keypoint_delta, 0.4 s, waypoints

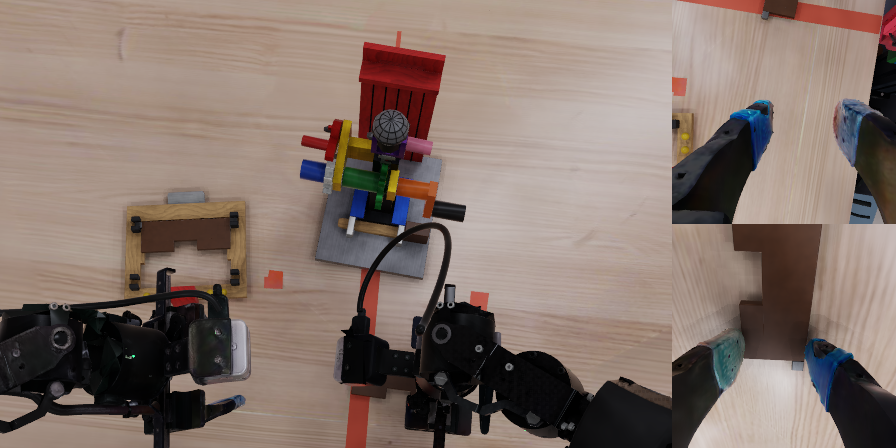R 98 896 141, 1 100 -1, 11 1 99, 34. L -89 782 131, 62 78 4, 6 0 -100, 33. Camera 909, 0 94 33, 100 0 0

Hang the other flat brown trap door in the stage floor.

R502485502498500533492500465 L495518502529479499521472534
